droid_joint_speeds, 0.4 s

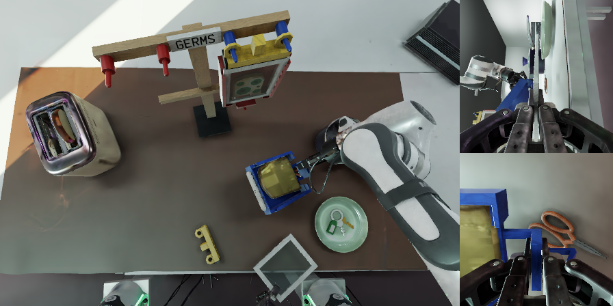R joints 24 14 -22 -112 32 108 -35, 528 -265 88, -26 42 -87, 31 -82 -49, 12. L joints -73 28 -33 -139 121 85 -69, 111 -166 52, 81 -59 0, -1 -1 -100, 6. Camera 470 4 763, 15 -2 -99, 0 -100 2

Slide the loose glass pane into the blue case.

[0.00, 0.01, 0.00, 0.00, -0.01, 0.00, 0.01, 1.00, 0.00, 0.00, 0.00, 0.00, 0.00, 0.00, 0.00, 1.00]
